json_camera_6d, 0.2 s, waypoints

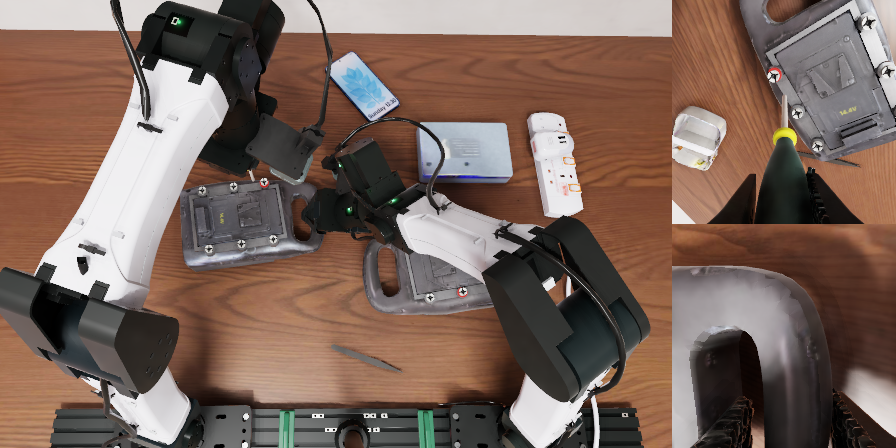R -33 -16 798, -60 5 80, 80 6 60, 33. L -123 -96 623, -9 21 97, -37 90 -22, 20. Camera 792, 1 -33 -94
{"right": {"position": [-0.033, -0.016, 0.798], "rotation": [0.021, -0.997, 0.072, 0.800, 0.060, 0.597], "gripper": 0.033}, "left": {"position": [-0.123, -0.096, 0.623], "rotation": [0.926, 0.377, 0.003, -0.367, 0.903, -0.224], "gripper": 0.020}}

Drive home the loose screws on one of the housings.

{"right": {"position": [-0.032, -0.015, 0.799], "rotation": [0.016, -0.997, 0.072, 0.808, 0.056, 0.587], "gripper": 0.000}, "left": {"position": [-0.110, -0.100, 0.635], "rotation": [0.960, -0.249, 0.127, 0.270, 0.945, -0.186], "gripper": 0.000}}
